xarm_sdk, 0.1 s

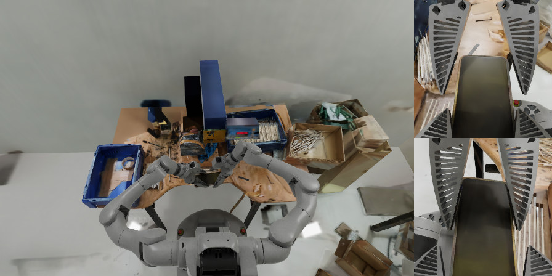R 458 -9 160, -7 46 -88, 99 14 0, 104. L 452 39 157, 9 -64 -77, -99 -14 0, 80. Camera -131 34 1445, 56 -1 -83, -2 -100 0
right.set_servo_cartesian([458.1, -8.9, 160.1, -179.8, -28.0, 97.9])
right.set_gripper_position(736)
left.set_servo_cartesian([451.7, 38.5, 157.3, 179.9, -40.0, -81.8])
left.set_gripper_position(569)

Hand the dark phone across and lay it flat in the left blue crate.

right.set_servo_cartesian([458.9, -15.5, 167.5, -179.6, -27.8, 97.7])
right.set_gripper_position(742)
left.set_servo_cartesian([451.7, 38.5, 157.3, 180.0, -40.0, -81.8])
left.set_gripper_position(529)
